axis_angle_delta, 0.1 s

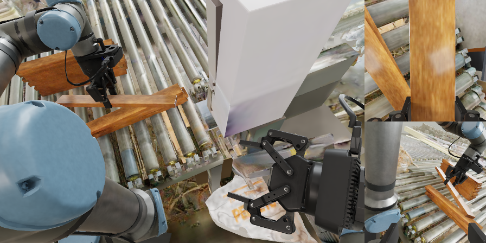R 190 -24 366, 15 91 -38, 96 -5 27, 87. L 384 402 187, -31 -17 -93, -92 -17 34, 53. Camera 67 -10 743, 45 24 -86, 27 -96 -13

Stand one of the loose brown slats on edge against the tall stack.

right position: 0.2 0.6 0.1; rotation: 0.05 -1.00 0.02 0.8
left position: 0.0 0.0 0.0; rotation: -0.14 0.84 0.53 0.1; gripper: 1.2
